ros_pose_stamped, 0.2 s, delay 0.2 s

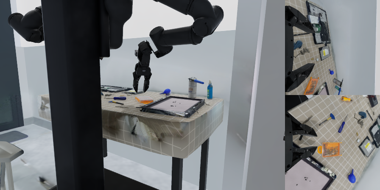R 181 -81 89, 29 31 -91, 74 -67 0, 39. L 266 335 257, 80 -20 -57, -24 -97 0, 108. Camera -715 -698 253, 81 55 -18, 56 -83 0
right_pose: {position: {x: 0.1809, y: -0.0809, z: 0.0893}, orientation: {x: -0.892, y: -0.397, z: -0.199, w: 0.088}}
right_gripper: {position: 0.0393}
left_pose: {position: {x: 0.2660, y: 0.3348, z: 0.2572}, orientation: {x: 0.880, y: -0.108, z: 0.459, w: 0.059}}
left_gripper: {position: 0.1080}

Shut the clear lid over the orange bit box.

finished: true
